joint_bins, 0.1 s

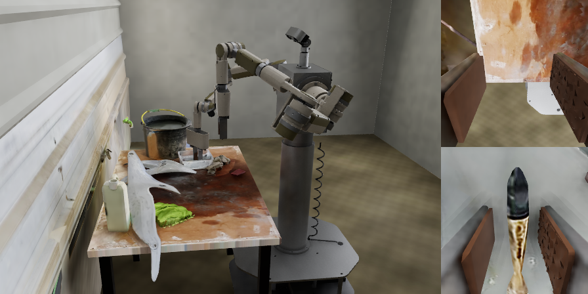R joints -17 57 -96 -106 -83 27, 472 -248 23, 0 -1 -100, -61 79 -1, 30. L joints -30 39 -105 -115 108 -57, 407 369 373, -1 2 -100, -1 -100 -2, 46. Camera 565 1775 835, -10 -93 -34, -99 11 0

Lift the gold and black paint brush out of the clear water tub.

128 128 128 128 128 128 92 128 128 128 128 128 128 139
